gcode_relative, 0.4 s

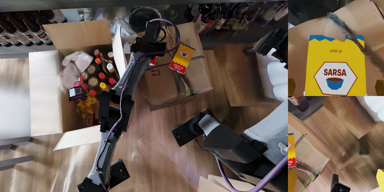R 89 -460 640, 20 -41 -89, -90 -43 -1, 93. L 447 -257 364, 48 -40 -78, -65 -76 0, 90. Camera 97 -30 1026, 20 -10 -97, -49 -87 -1

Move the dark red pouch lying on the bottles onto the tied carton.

T2 G91 G1 X-20.3 Y12.9 Z49.4 A1.5 B0.5 C0.9 S90.7
